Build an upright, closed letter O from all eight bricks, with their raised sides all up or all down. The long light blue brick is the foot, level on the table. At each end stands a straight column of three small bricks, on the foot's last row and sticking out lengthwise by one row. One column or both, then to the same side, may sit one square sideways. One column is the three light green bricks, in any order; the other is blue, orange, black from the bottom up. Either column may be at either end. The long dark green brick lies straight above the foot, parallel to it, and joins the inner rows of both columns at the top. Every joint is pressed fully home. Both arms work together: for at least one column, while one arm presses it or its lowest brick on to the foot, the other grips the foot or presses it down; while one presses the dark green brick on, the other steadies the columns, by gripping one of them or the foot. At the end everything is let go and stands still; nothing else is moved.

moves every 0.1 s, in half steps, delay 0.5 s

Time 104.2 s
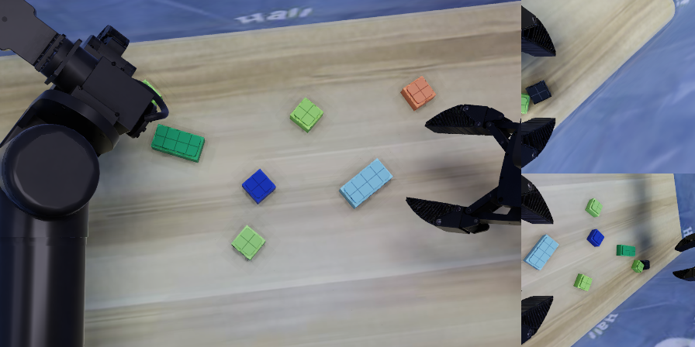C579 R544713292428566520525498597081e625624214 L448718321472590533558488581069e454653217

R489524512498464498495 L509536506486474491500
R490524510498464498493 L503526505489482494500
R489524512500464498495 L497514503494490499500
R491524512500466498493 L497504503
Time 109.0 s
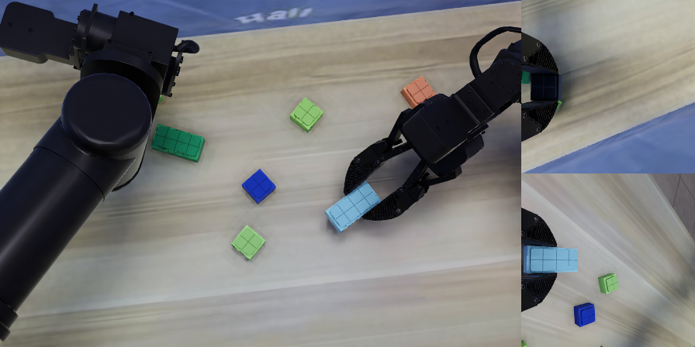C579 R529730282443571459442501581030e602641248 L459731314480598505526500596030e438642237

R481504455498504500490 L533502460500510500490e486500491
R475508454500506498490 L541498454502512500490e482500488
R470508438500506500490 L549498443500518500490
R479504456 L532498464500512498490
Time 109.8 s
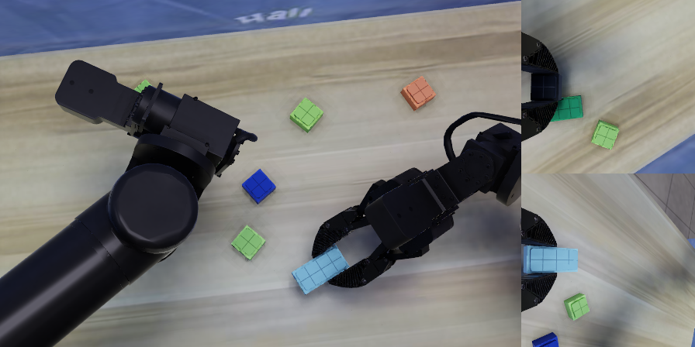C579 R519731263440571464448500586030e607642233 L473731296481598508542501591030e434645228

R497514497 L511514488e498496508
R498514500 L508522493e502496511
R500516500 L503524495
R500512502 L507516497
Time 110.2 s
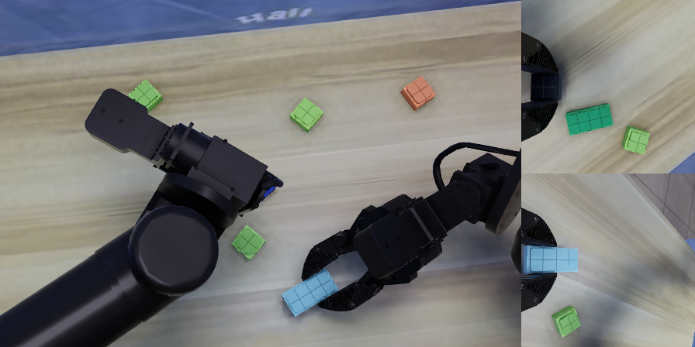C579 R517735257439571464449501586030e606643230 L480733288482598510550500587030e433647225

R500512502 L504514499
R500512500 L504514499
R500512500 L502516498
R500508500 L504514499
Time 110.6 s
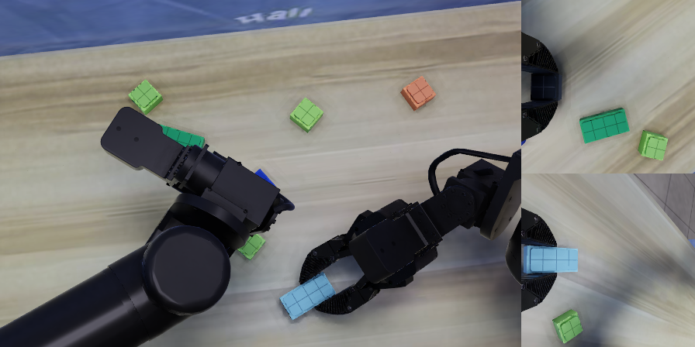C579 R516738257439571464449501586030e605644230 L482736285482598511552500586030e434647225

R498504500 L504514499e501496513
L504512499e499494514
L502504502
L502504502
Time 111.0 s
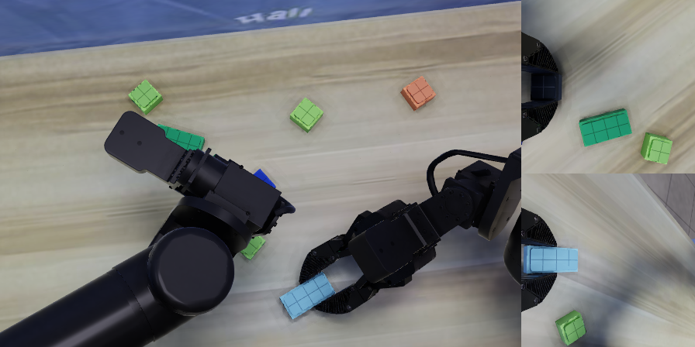C579 R516740257439571464449501586030e603644231 L482739285482598511551500586030e435647225

L502504502
L502502502
L502502502
L502504502
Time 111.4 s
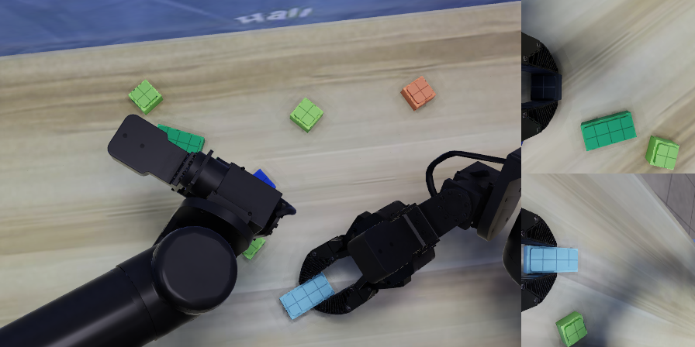C579 R516740257439571464449501586030e603644231 L482741285482598510551501586030e435647226

L502504502
L502502502
L502500502500500498519
L500500502500500500519
L500500502500500500517
L500498500500500500507
L506478499
L509458498
L517452508502506498500
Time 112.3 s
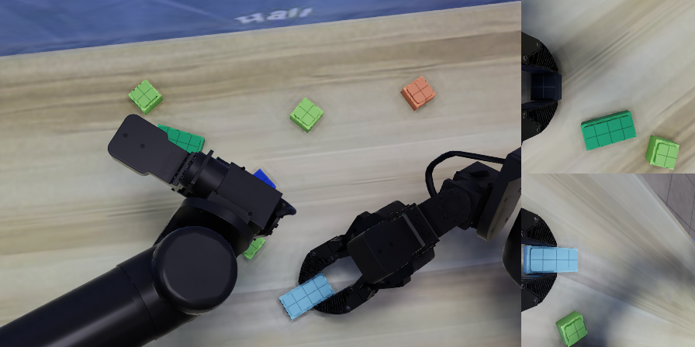C579 R516741257439571464449501586030e603644231 L482741285482598510551501586036e435647226

L522456513504512499500
L524470520506524501500e487482530
L525482524508534502500e485478533
L524488530508538502500
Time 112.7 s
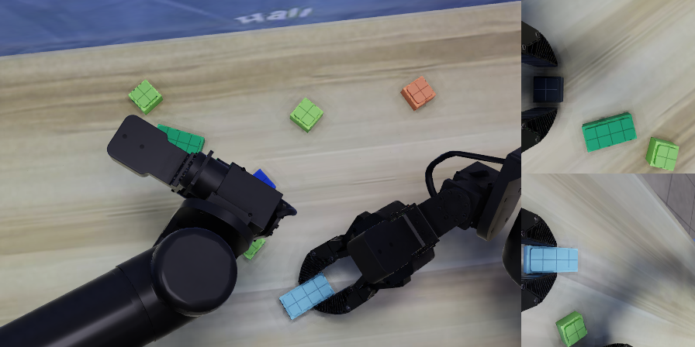C579 R516741257439571464449501586030e603644231 L483739284482598509551501586047e435646227

L527492528508538502500
L526492530508538502500
L524492530508538502500
L526492532508538502500
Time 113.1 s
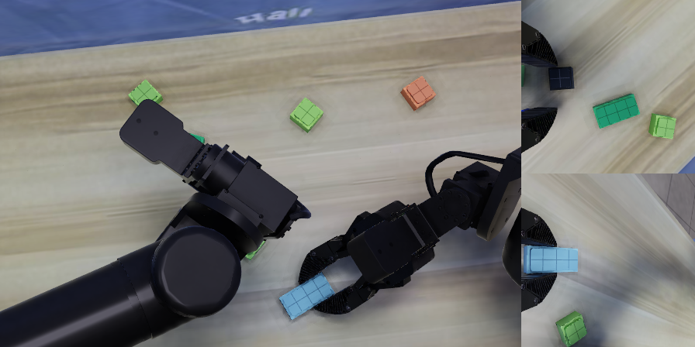C579 R516741257439571464449501586030e603644231 L487732286483598514561499579047e432644230

L526492530508538502500
L528492531508538502505
L528492533508538502505
L528492533508538502500
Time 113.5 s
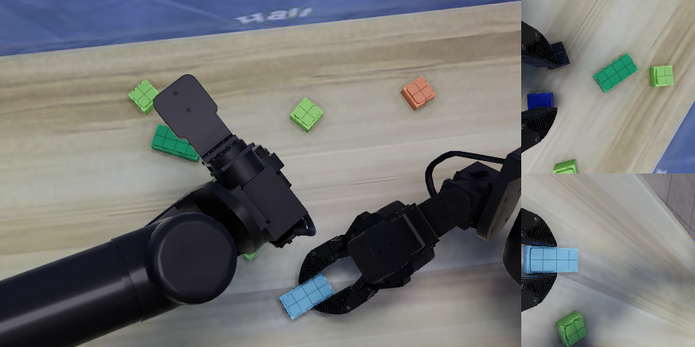C579 R516741257439571464449501586030e603644231 L492731291487597522578496562047e431641235

L526492532508536502500
L526492530508536502500
L526492532508538502500
L526492532508538502500
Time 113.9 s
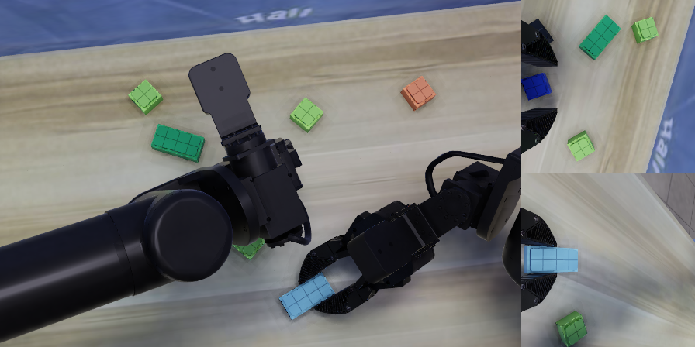C579 R516741257439571464449501586030e603644231 L498729297495595530594494535050e430637241

L524490532510538502500e511484523
L524492530510538502500e514486519
L525494528508536502500
L522494529508536502500
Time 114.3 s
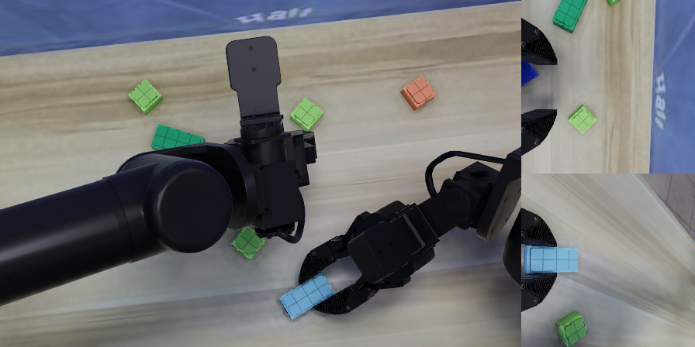C579 R516741257439571464449501586030e603644231 L504728302503594535599493508052e431632247

L519498527507536504500
L517502524507536504500
L516504520508534502500
L507504514505522503500e509498504
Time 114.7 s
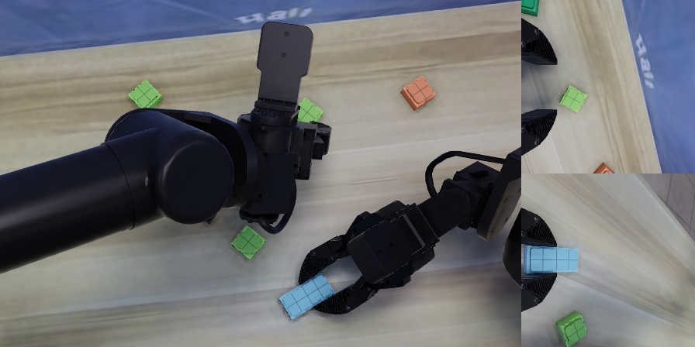C579 R516741257439571464449501586030e603644231 L510727307513591538598494480052e433628252

L502508509503516503500e509506498
L511510505502516498500
L507512506502516500500
L505512505503514503500
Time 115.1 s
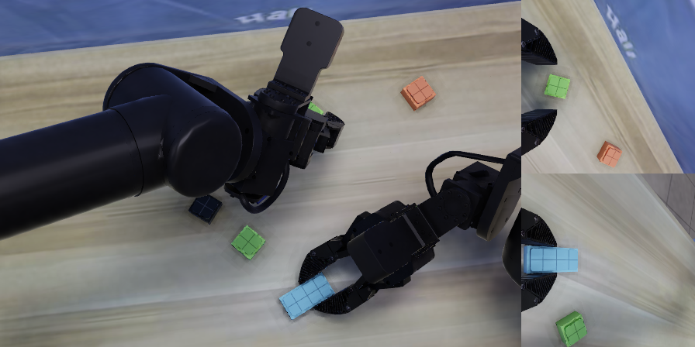C579 R516741257439571464449501586030e603644231 L514727312523590538589496455052e436624257

L503510507504514501500
L503512503502514500500
L499506504502506500500
Le499508494
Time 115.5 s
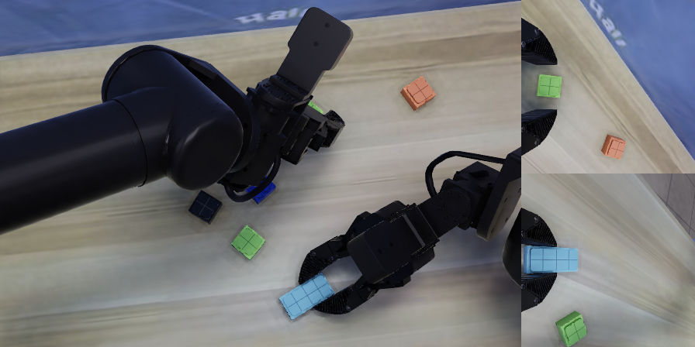C579 R516741257439571464449501586030e603644231 L516729313527589537582498443052e438624258

Le499508494
hold
hold
hold
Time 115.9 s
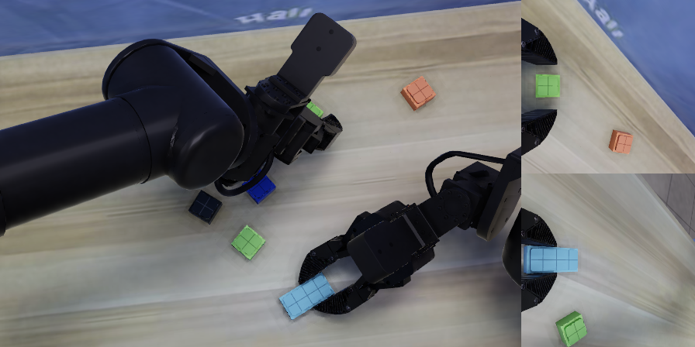C579 R516741257439571464449501586030e603644231 L516732314530589535577500436052e440623258

hold
hold
hold
hold
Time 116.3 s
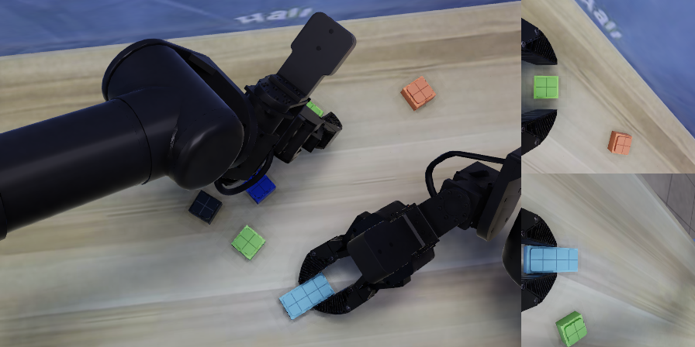C579 R516741257439571464449501586030e603644231 L516732314530588536577500436052e440624258

hold
L501514504
L503528507
L503536507502500502492
L501536504502500502492
L500530502500500500494
L498524500
L498514502e507516487
L502506500e505514489
L502502500498498500460
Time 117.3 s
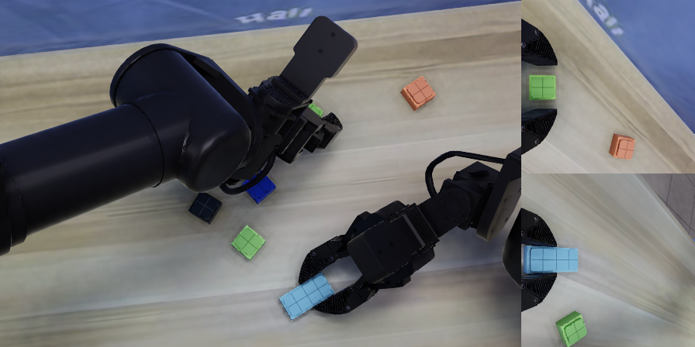C579 R516741257439571464449501586030e603644231 L517737315530588536577501436049e443626257

L498502502500500500460
L498500502500500500465
L500500500500500500471
L500500500500500500471
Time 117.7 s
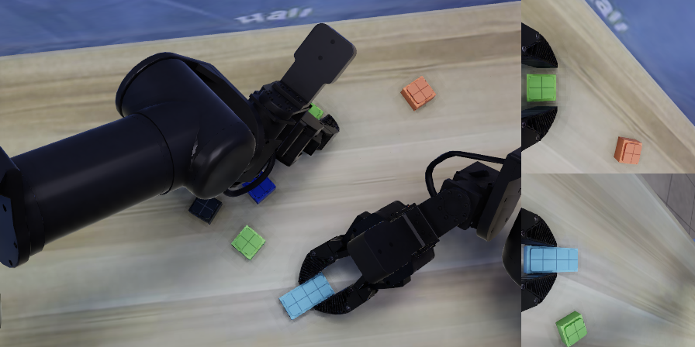C579 R516741257439571464449501586030e603644231 L517740315530588536576501435045e446628256

L500500500500500500471
L500480500
L500462500
L487446505
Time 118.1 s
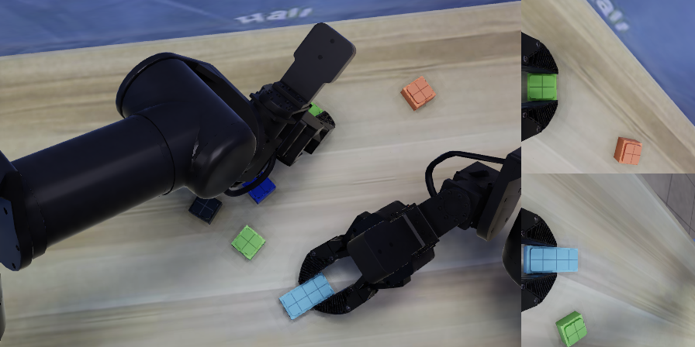C579 R516741257439571464449501586030e603644231 L517741315530588536576501436030e446629255

L470442506
L447462509502504500490e439488491
L435480508e442492483
L436494502500502500490
L436496502
L431494505500504500490
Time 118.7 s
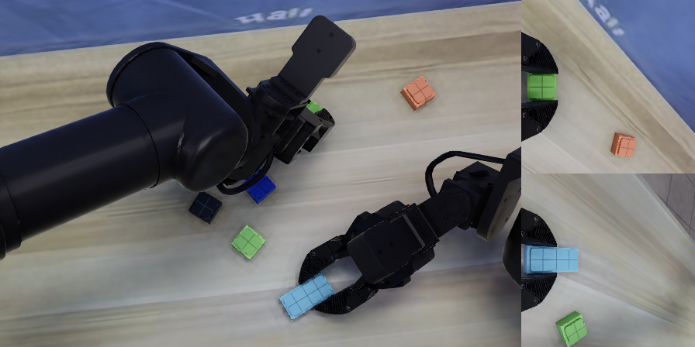C579 R516741257439571464449501586030e603644231 L516735315530589536576500436030e442627256

L427494507
L427494507502504500490
L427494507
L427496507500504500490
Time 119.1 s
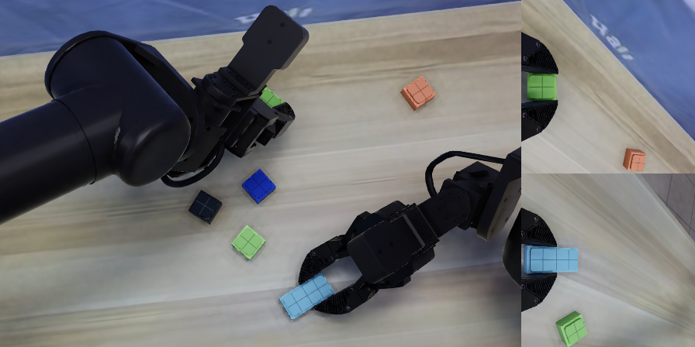C579 R516741257439571464449501586030e603644231 L502730315531589535575500434030e429624254

L429494507e462492475
L425494506502504500490e463492473
L428496503
L436498502500504500490
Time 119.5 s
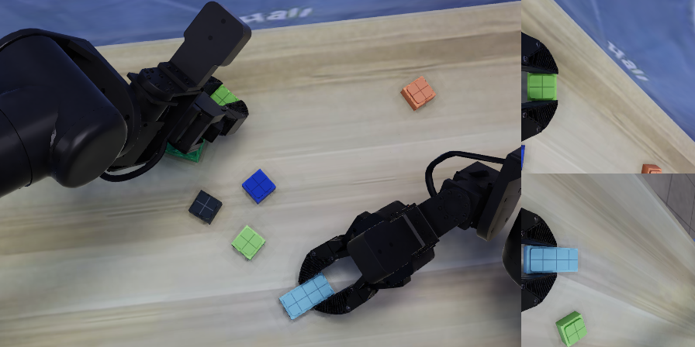C579 R516741257439571464449501586030e603644231 L488729316532588534573500432030e419620251

L445496507
L452498506
L464498504
L474506505502502502490
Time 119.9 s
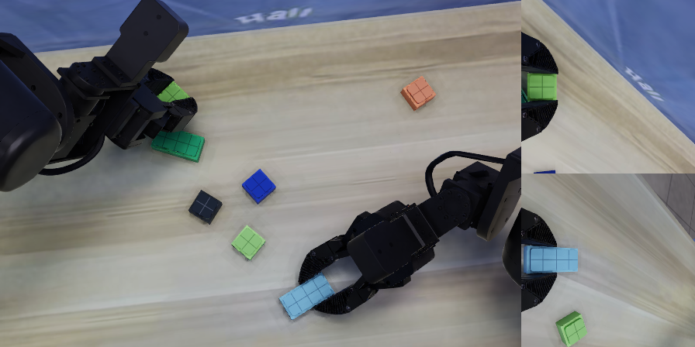C579 R516741257439571464449501586030e603644231 L473729317533588533571500430030e412617247

L481510504
L481512502
L490508500
L494510499
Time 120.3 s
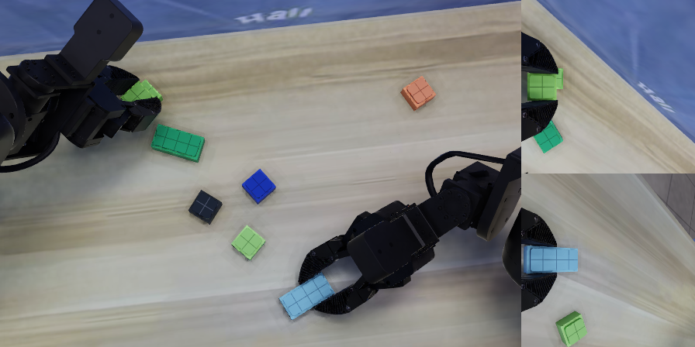C579 R516741257439571464449501586031e603644231 L463728317534588533570499429030e407615244

L498514500
L500518500
L502518498
L500512498
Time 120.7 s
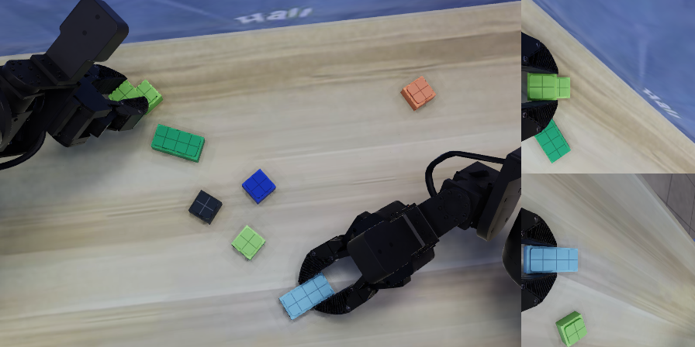C579 R516741257439571464449501586031e603644231 L460729318533588533570501428030e407615244

L500506498
L500502500
hold
hold
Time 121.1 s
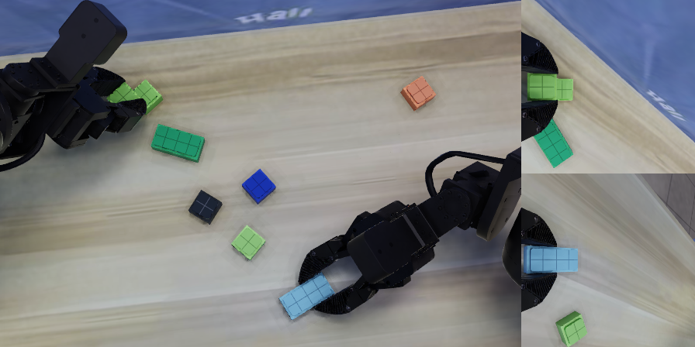C579 R516741257439571464449501586031e603644231 L459732318533588533570501428030e408616244

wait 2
L507502506
L512502509
L518502512
L517502514
L510500508
L507502506
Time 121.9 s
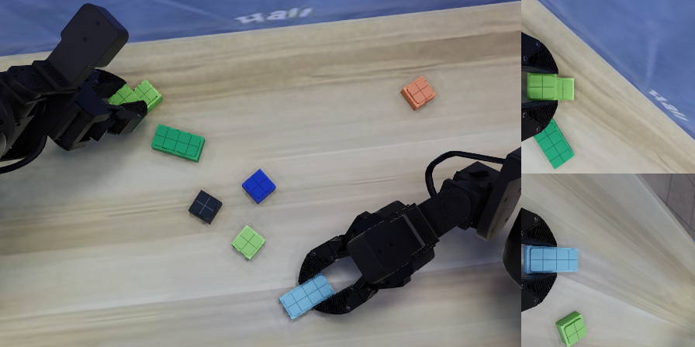C579 R516741257439571464449501586031e603644231 L459733318533588533570501428030e409617244

L507504508
L509504506500502500490
L505502503
L500502502
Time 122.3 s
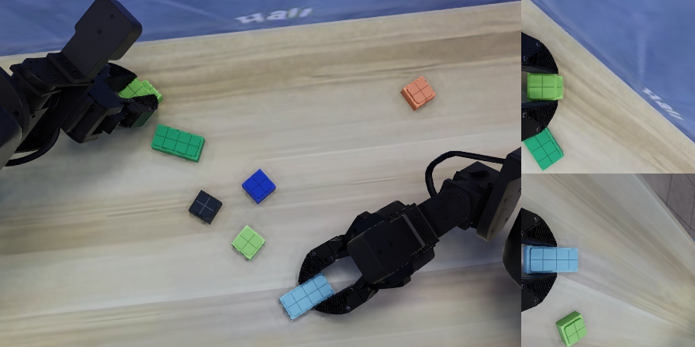C579 R516741257439571464449501586031e603644231 L463734320533588533569501428030e411618246

L500504500
L500504500
L500504500
L500504500
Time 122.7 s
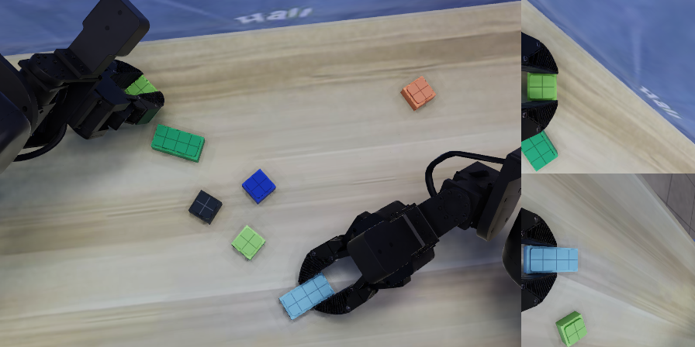C579 R516741257439571464449501586031e603644231 L464734321533588533569501427030e413619247

L500506500
L500508498
L499512496
L499510496
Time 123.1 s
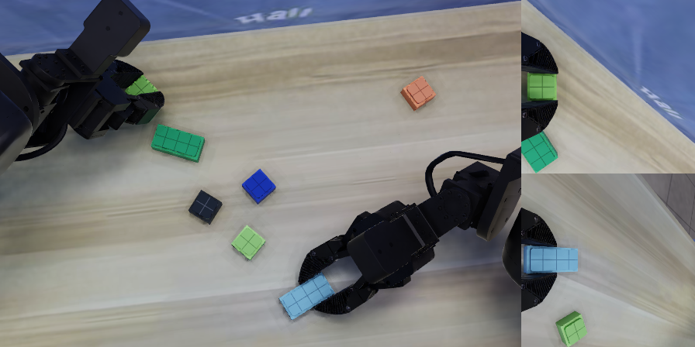C579 R516741257439571464449501586031e603644231 L464735321533588533569501427030e414619247

L499506496
L499504496
L497504495
L497504495
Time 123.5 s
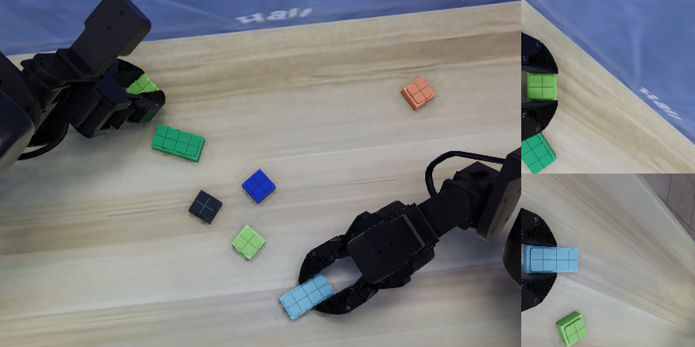C579 R516741257439571464449501586031e603644231 L464735322534588533569501427030e414620247

L499504496
L499504496
L499504496
L498482498
L500460500
L508442492
L518434483
L531456460502498498490
L538476449502496498490
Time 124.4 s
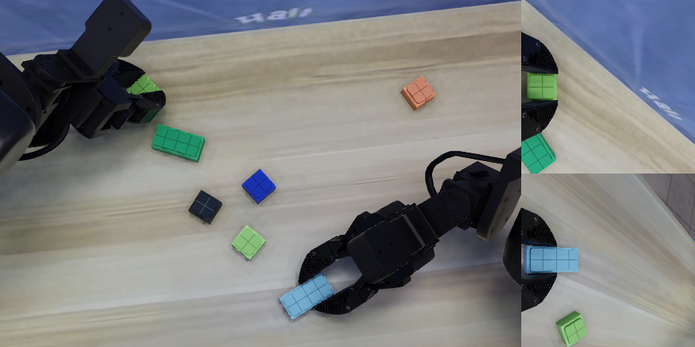C579 R516741257439571464449501586031e603644231 L464736321534588533569501427030e414619247

L540492439
L538494439498498498490e485518466
L538492439500496498490e485520464
L541492435
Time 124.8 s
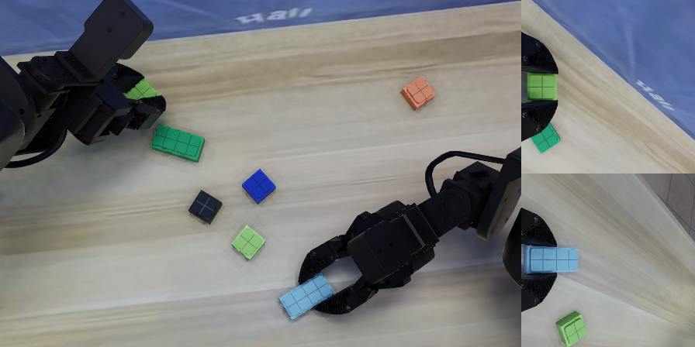C579 R516741257439571464449501586031e603644231 L465728318533589532569501427030e409615246

L527492459
L525494460498498498490
L527494451500494500490
L539494433
